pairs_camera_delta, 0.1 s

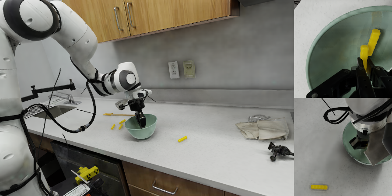R -18 164 872, 24 96 13, -27 -7 96, 10. Camera 467, -17 -93 -32

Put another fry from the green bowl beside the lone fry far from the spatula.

position x=-14 y=-72 z=-13 rotation rx=+9.5 ry=-2.5 rz=+0.3 grip=-10
